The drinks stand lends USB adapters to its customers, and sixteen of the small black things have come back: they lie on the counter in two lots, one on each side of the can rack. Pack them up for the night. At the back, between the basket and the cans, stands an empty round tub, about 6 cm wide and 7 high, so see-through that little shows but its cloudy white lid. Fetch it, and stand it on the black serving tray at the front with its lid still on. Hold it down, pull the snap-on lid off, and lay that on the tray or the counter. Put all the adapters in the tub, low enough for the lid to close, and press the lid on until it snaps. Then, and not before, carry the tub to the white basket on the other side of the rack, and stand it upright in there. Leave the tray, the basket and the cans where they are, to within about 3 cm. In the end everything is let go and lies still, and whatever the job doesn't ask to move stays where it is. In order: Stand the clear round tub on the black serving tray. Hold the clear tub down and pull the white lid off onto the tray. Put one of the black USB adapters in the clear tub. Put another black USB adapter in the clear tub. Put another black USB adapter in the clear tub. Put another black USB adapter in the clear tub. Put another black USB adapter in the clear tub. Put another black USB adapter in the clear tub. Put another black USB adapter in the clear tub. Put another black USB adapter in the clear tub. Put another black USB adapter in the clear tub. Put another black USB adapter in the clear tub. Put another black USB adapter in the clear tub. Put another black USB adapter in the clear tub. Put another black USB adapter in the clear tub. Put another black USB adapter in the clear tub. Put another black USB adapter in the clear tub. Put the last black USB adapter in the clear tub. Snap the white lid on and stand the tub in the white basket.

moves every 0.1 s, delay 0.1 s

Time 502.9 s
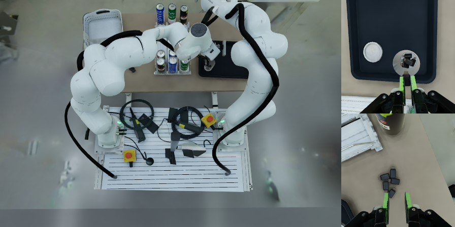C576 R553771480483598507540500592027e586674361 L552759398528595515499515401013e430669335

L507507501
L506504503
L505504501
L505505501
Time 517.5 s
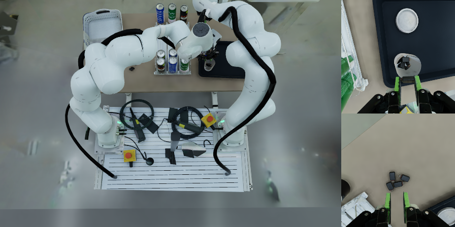C576 R550769475500600500583500445021e582677363 L552757397527595515596474492028e430670337

L507509501501502499490
L506508502
L504505502
L503505501501501500490
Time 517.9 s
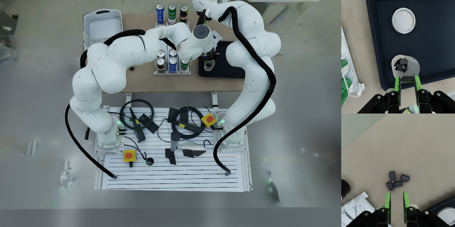C576 R550769475500600500583500445021e582677363 L554761398528595515596473490028e432672338

L505506501
L504507502501502500490
L502504502
L501500502
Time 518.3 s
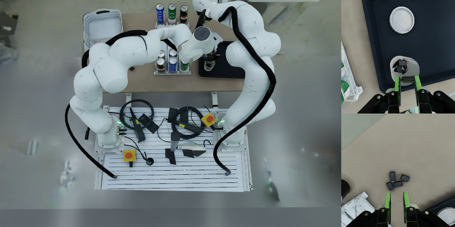C576 R550769475500600500583500445021e582677363 L556763398528595515596473488028e433673339

L500498501
hold
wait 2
L501503506
L503506511
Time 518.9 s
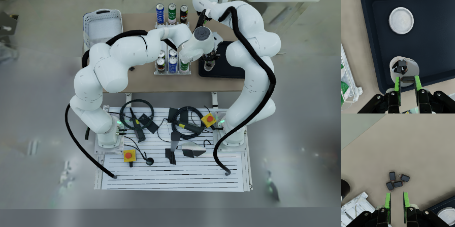C576 R550769475500600500583500445021e582677363 L556763398528595515596473487028e433673339

L505510511
L505512507
L503506502500500500514
L502501501500500500507
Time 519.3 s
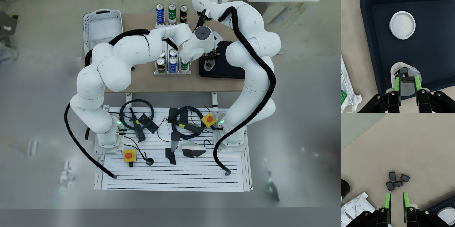C576 R550769475500600500583500445021e582677363 L557767401528595515596474487028e435675341

L501499501500500500507
hold
hold
hold
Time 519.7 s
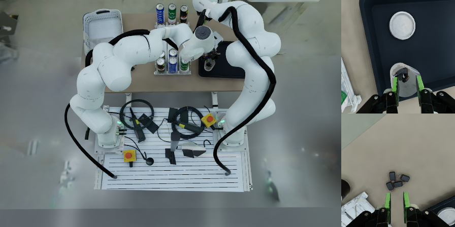C576 R550769475500600500583500445021e582677363 L557767402528595515596474487034e435676342

hold
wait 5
L498492499
L495484497
L487475496
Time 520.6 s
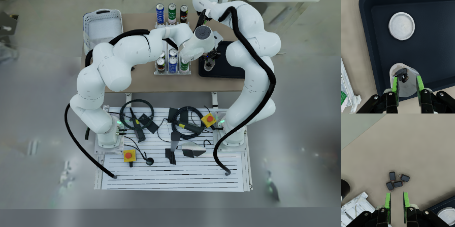C576 R550769475500600500583500445021e582677363 L557765402528595516596473487034e434675341

L480472495499501501500
L475473497499502502500
L474476497499502502500
L474477497499502502500
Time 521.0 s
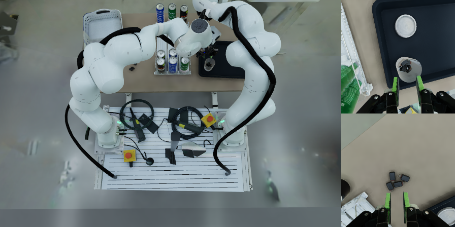C576 R550769475500600500583500445021e582677363 L550754401527595515596475486034e428669337

L474478497499503502500
L472478498499503503505
L471479498499503503505
R500508505500498500500 L470482497499503502500
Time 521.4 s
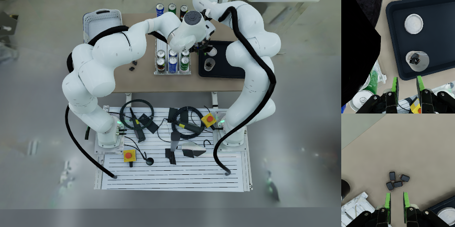C576 R550769475500600500583500445021e581677364 L539744400524596513596478482038e421664331

R501515510500496500500 L469484497499502502500
R503526517501493500500 L466488497499502502500
R504530520501492500500 L466490497499503502500
R502526513500495500500 L465493497498503502500
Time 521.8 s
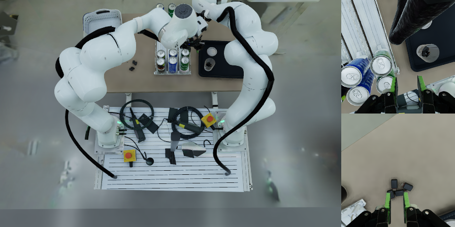C576 R550777479500600500587500451021e581681367 L527738399522597512596481479040e414659324

R499520507 L465495498498502502500
R498513502 L465496498499502502500
R500512502 L464498497500503502500
R500510501 L464500496499503502500
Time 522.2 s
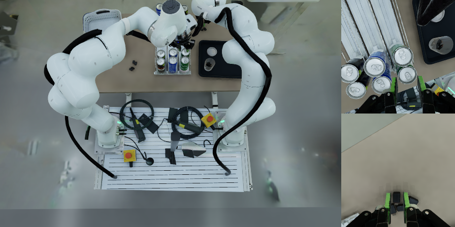C576 R551785481500600499589499454021e580685371 L512735399520598509595483475040e407657317

R500507502 L464500497499503502500
R500503502500500500478 L464500499499503502500
R500502501500500500478 L464500498499502502500
R500501501500500500482 L465501497499502502500
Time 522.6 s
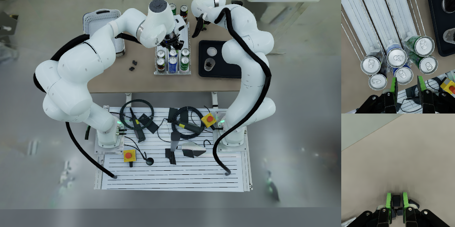C576 R551787481500600499589499454016e580685371 L498735398517598508595486471040e401655309

R500501501500500500487 L465501497499502502500
R500493501500500500487 L465502497499503502500
R500484501500500500487 L464502497499503502500
R500474493 L465505497499502502500
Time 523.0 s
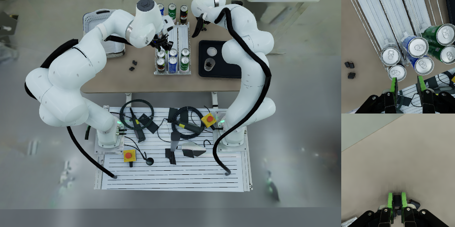C576 R551785482500600500589500454014e580685370 L483735397514599506594489468040e396655303

R501471484 L466507497499502502500
R501480473 L466510498499503502500
R502488467 L466512498499503502500
R502492466 L467515498500502502500
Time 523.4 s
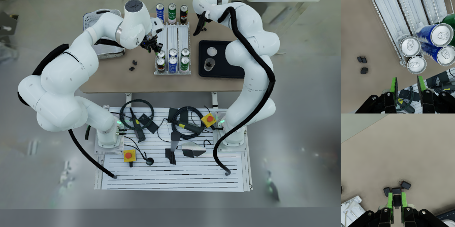C576 R551775474500600499589499454014e582677364 L470738397511599504593491465040e392655297

R502490467 L469516498500502503500
R502489467 L471519499500503502500
R502490466 L471521499500503502500
R502490466 L472524499500502502500
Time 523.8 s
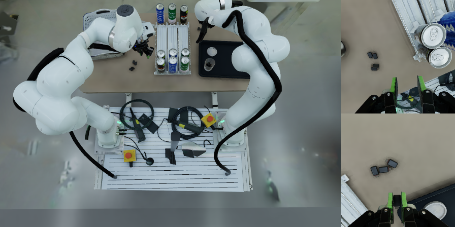C576 R552771460500600499589499454014e585668352 L457745396508600503592494461040e389656294

R502489467 L474524498500502502500
R502490467 L476524499499503502500
R502491467 L475525499500503502500
R502492466 L476526499500502502500
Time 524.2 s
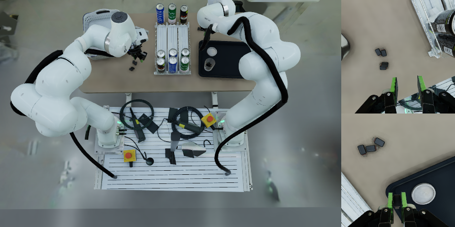C576 R553766446500600499589499454014e589661340 L447755395505600501590496458040e388656292

R502491466 L477526499500502502500
R502493466 L480521499500502502500
R502493467 L484517500500502502500
R502495466 L487514499
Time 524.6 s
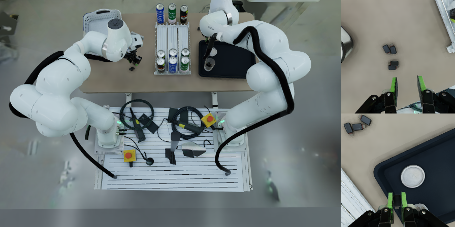C576 R555763432500600499589499454014e593657327 L438765395503600501589498455040e388656293

R502496466 L487514500500501501500
R502498465 L489512500
R502500466 L491510500500501501500
R501500480 L495505500
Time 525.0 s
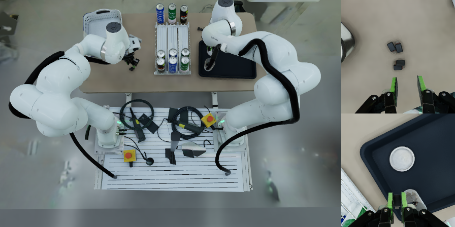C576 R556761418500600499589499454014e598656314 L434770394502600501588499453040e388656293

R501501483 L495504500
R501501483 L495505499
R501501477 L494506499499501501500
R500498486 L496504500
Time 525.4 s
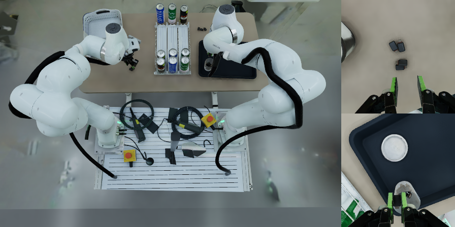C576 R557762409500600499589499454014e600655307 L432772394501600500588499453040e388656294

R500500491 L498503500
R500502492 L497503499
R500502489 L496503499
R500500491 L496503500
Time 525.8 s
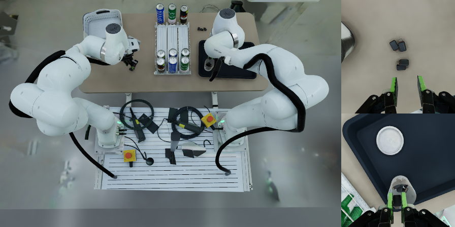C576 R557762405500600499589499454014e602656302 L431773394500600500588499452040e388656295

R500500492 L497502500
R500501493 L498503499
R499500493 L498503499
R499500493 L497503499
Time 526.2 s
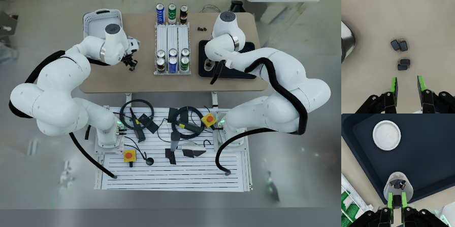C576 R558763401500600499589499454014e604656299 L430773394500600500588499452040e388656295

R499500496 L497502500
L498501500
hold
hold
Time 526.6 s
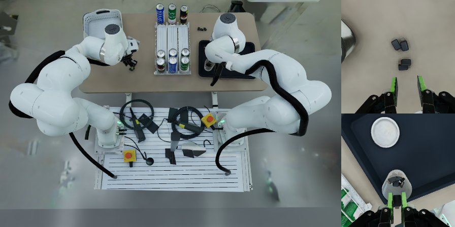C576 R557763400500600499589500454014e604657298 L430774394500600500588499452040e388656295

R499505501 L499506499500502501500
R499511501 L498511499500504501500
R499518501 L499518500500505500500
R499520501 L499522500500505500500
R499518501 L499519500
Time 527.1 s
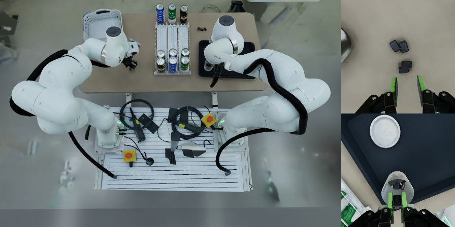C576 R557767400500600499589500454014e603656300 L429779394500600499585500447040e389656297

R500515501 L500514500
R500508501501500500514 L501509500
R500503501501500500506 L500509500
R500500500500500500506 L500508500
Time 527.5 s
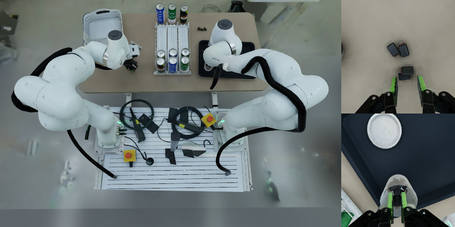C576 R557772400500600500589500454017e602656302 L429785394499600499584500446040e391655301

L500505500
R501492500 L500502500500500499461
R501483500 L500501500500500499461
R501474503500499500500 L500501499500500500465
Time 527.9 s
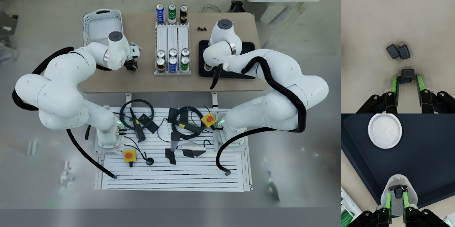C576 R557771400500600500589500454019e602656302 L429786394500600500584500446032e391655303

R501472506500497500500 L501501499500500500473
R502482515500490500500 L501492499500499500473
R502492522500484500500 L500484499500499500473
R502502527500482500500 L504472499
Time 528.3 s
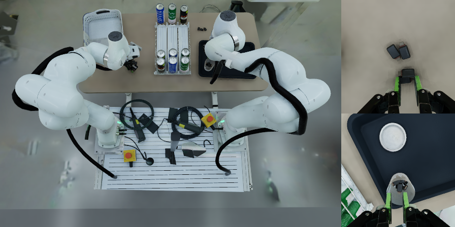C576 R557761404500600501593501464019e603656301 L429785395500600500584500446028e391655302

R501504528501481500500 L508467499
R501504527501481500510 L515468499500500499490
R502504526501482501510 L520471498501500498490
R501505527501482501508 L522474498
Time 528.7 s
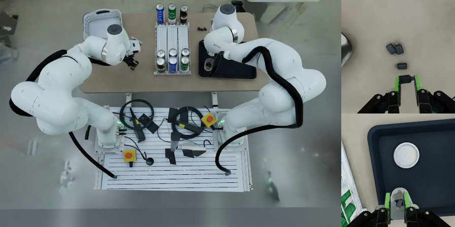C576 R557762415499600502600501491026e600655310 L434772395501600501584500446028e388656295

R502506528501482501500 L522473498501500498490
R500506527501482500500 L521472500
R500506527501482500500 L520472499500500498490
R500505527501482501500 L521473498500500498490
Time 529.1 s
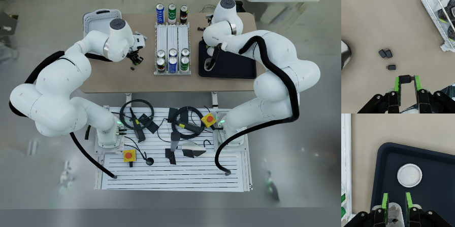C576 R557765426498600503598502518030e597656319 L443762395504600503584498446028e387656293

R502505527501482501500 L522473499501500498490
R502506527501481501500 L522474499501499498490
R500507526501481501500 L523474498
R500506527500482501500 L524475498500500498490
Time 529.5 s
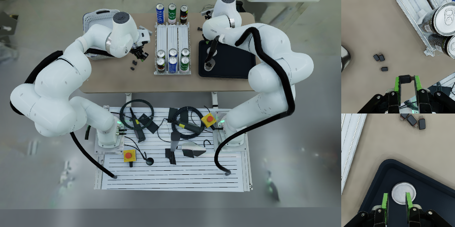C576 R557767437496600504589502545030e594657328 L452751395507600504584497446028e387656292

R502505528500482500500 L525477500
R502505527501482500500 L527480500501500498490
R501506526501482501500 L529482500
R501506526501482501500 L531484499501500498490
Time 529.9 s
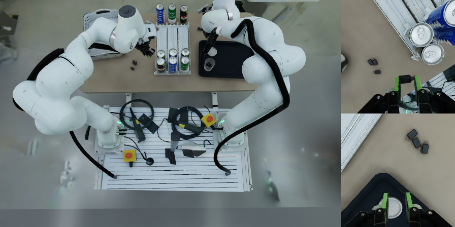C576 R557769448494600504574502567030e590660337 L463742395509599506584495446028e389656294

R502506528501482501500 L531486500
R501506527500482501500 L532490500500500498490
R501505526500481501500 L533491500500499498490
R501504523500484500500 L534494500501499498490
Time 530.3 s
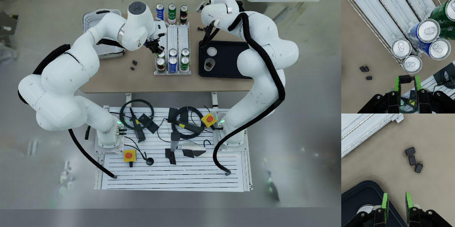C576 R557771459492600504553501585030e588664346 L476737396512599507584494446028e393655299

R500504519500488500500 L534496500501500498490
R500503515500489501500 L535498500
R500503514500490501500 L534499501501500498490
R502503513500491500500 L534499501
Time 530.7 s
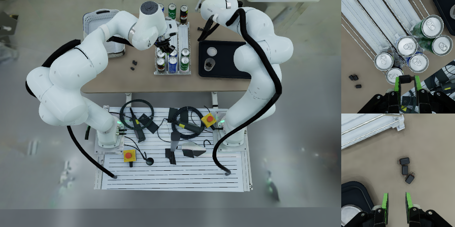C576 R557773466491600503536501593030e586668353 L491736396515599508583492446028e398655305

R500503512500492500500 L533499500501500498490
R500503511500492500500 L534498501501500498490
R501503511500492501500 L534498502
R501502507500496501500 L534500501501499499490
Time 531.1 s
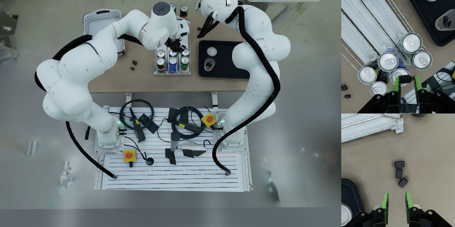C576 R557774471490599502524500597030e586671357 L505735396518598509583490445028e403656312

R500501503 L535501501502499499490
L534503501502500498490
L533505501
L532507502501500498490
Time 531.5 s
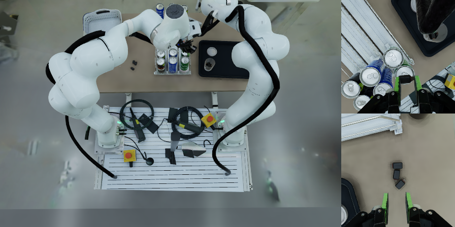C576 R557774472489599502522500598030e586672358 L519737397520597511583489445028e410658319

L532509502
L532512500501500498490
L531514501501499498490
L529516502
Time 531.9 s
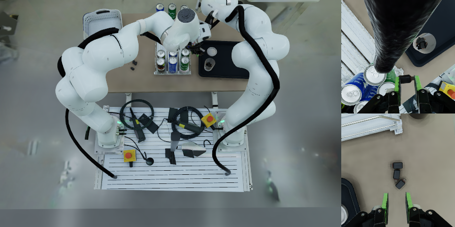C576 R557774472489599502522500598030e586672358 L533742397523597512583487445028e417661326

L527518501502500498490
L526519501
L525522501502500498490
L522521502
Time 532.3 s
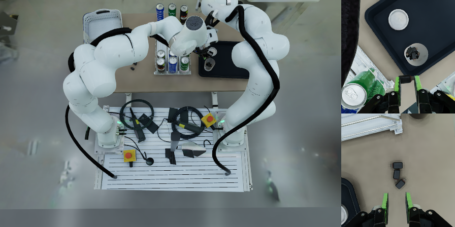C576 R557774472489599502522500598030e586672358 L544751397525596514582486445028e424665332

L519517502501499498490
L513512502
L507505502
L506505501
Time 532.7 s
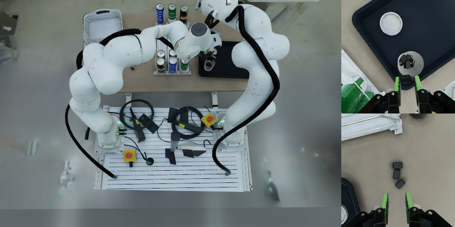C576 R557774472489599502522500598030e586672358 L551758398527595514582485445028e429669336

L507505502501500499490
L508507501
L507506502
L505503502
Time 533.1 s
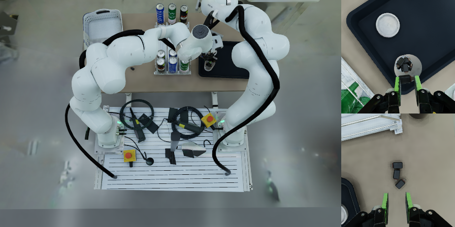C576 R557774472489599502522500598030e586672358 L553761398528595515582485445028e431671338

L505503502
L505504501
L505504501
L503501501
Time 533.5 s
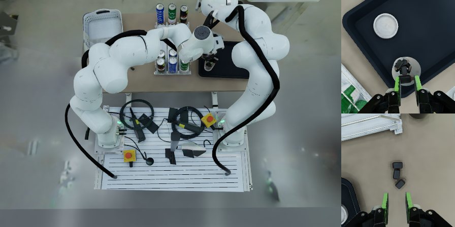C576 R557774472489599502522500598030e586672358 L555763398528595515582485445028e433672339

L501499502
L500498502
L500498501
hold
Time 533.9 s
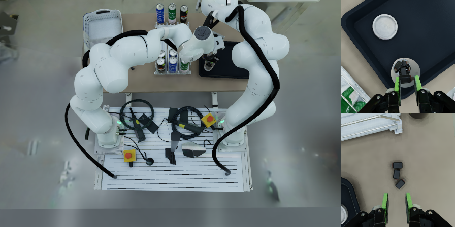C576 R557774472489599502522500598030e586672358 L556763398528595515582485445028e433673339

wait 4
L496503502
L493507505
L494510505
L499510503
L501506500500501499514
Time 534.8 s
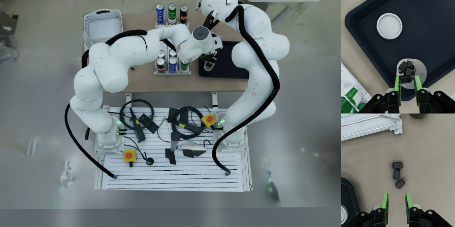C576 R557774472489599502522500598030e586672358 L554766400527595515582485445028e433673339

L502503501501500499507
L500500501501500499507
hold
L497492498
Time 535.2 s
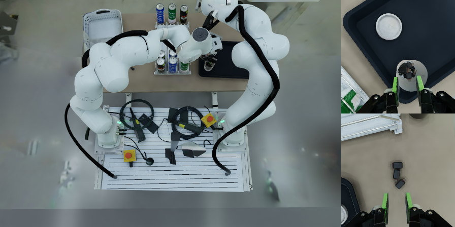C576 R557774472489599502522500598030e586672358 L554767400528595516582485445034e433673339

L495485497
L488475496499498500500
L483472496498495501500
L478472498497492501500
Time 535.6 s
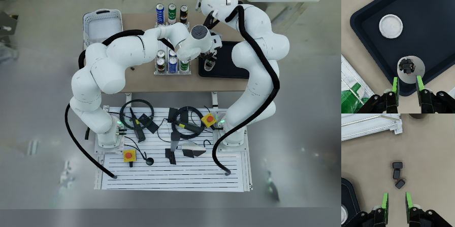C576 R557774472489599502522500598030e586672358 L551759399528595516583485447034e430670337

L477475498497490501500
L477476499497490500500
L477476499498490500500
L475476499497489501493
